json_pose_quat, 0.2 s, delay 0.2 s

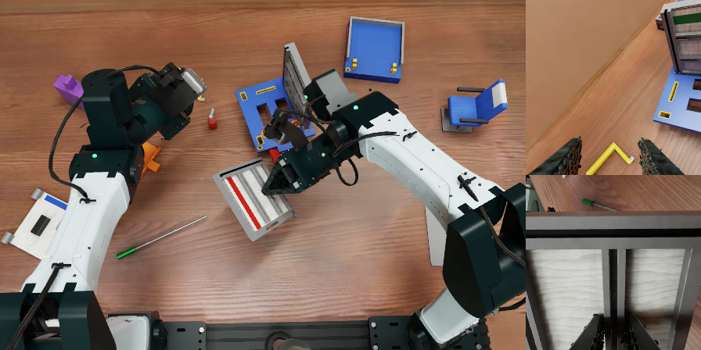R 249 25 160, -28 72 -63, 45 -48 -75, 11. L 419 165 226, 77 -50 -41, -64 -63 -44, 31. Camera 18 46 899, 33 -1 -95, -3 -100 0
{"right": {"position": [0.249, 0.025, 0.160], "rotation": [0.428, -0.860, -0.278, 0.027], "gripper": 0.011}, "left": {"position": [0.419, 0.165, 0.226], "rotation": [0.021, 0.721, -0.428, 0.544], "gripper": 0.031}}

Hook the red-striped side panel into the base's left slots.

{"right": {"position": [0.272, 0.028, 0.212], "rotation": [0.561, -0.806, -0.191, 0.013], "gripper": 0.000}, "left": {"position": [0.386, 0.169, 0.250], "rotation": [0.090, 0.729, -0.401, 0.548], "gripper": 0.032}}
